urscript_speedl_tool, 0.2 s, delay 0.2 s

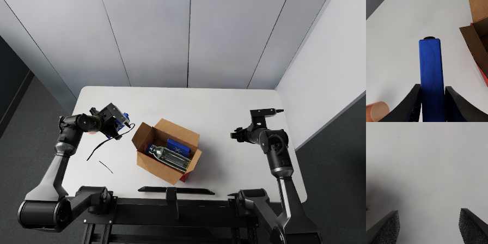R 256 715 381, -2 83 55, 100 -1 5, 60. L -281 735 436, 23 83 51, 72 21 -66, 21. Camera 978, 0 86 51, 100 0 0

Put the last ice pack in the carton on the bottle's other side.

speedl(in_tool([0.000, 0.000, 0.000, 0.00, 0.00, 0.00]), a=5) # right
rq_move(92) # right
speedl(in_tool([0.032, 0.094, -0.066, -0.04, 0.28, 0.47]), a=5) # left
rq_move(226) # left
